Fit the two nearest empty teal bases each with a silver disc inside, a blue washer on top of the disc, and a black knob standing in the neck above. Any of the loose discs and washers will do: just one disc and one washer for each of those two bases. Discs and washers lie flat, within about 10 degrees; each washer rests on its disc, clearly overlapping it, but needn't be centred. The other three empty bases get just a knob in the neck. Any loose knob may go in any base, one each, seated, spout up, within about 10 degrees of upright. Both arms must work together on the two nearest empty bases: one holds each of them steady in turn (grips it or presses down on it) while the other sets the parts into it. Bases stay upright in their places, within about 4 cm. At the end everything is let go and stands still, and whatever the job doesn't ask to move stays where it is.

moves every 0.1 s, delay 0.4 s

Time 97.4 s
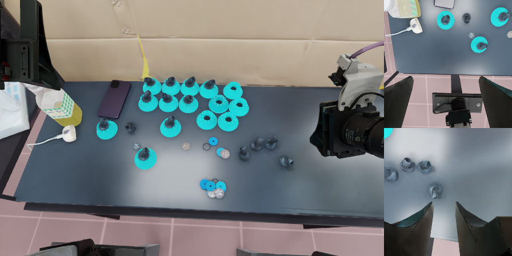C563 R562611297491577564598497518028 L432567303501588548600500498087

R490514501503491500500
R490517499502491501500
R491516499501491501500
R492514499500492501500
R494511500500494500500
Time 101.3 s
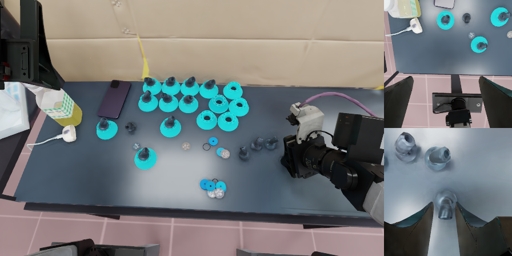C563 R557639295477579557594501535028 L432567303501588548600500498087

hold
hold
hold
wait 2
R500500500500500501494
R500500500500500501494
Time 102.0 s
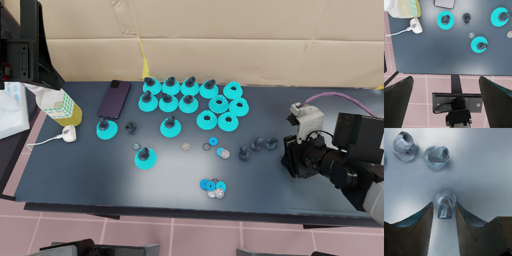C563 R557639295478579557594501535028 L432567303501588548600500498087

R500500500500500501489
R500499500500500501489
R499500500500500501490
R499499500500500501491
R499500500500500501495
R499500500500500500495
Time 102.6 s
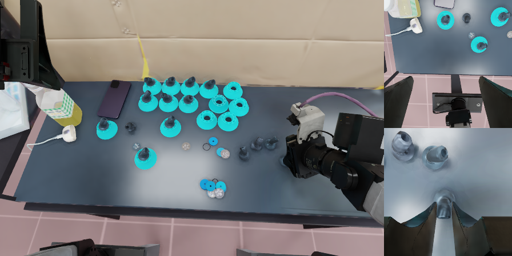C563 R557639295479579557594501534016 L432567303501588548600500498087

R500483508506499499495
R502466516512499498504
R496450526515500499500
R490439535515500501500
R483449541511501502500
